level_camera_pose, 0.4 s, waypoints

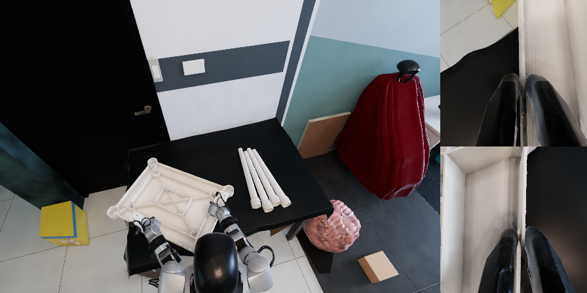R -4 1079 473, 19 88 44, 92 -1 -39, 3. L -421 1073 378, -64 73 25, 39 3 92, 3. Camera 1107, -1 77 64, 100 1 0
R499770368519588544592499461003 L395768344436573525539503592003

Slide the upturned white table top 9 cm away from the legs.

R494771367519587546592500461000 L389770342436573526538501593000
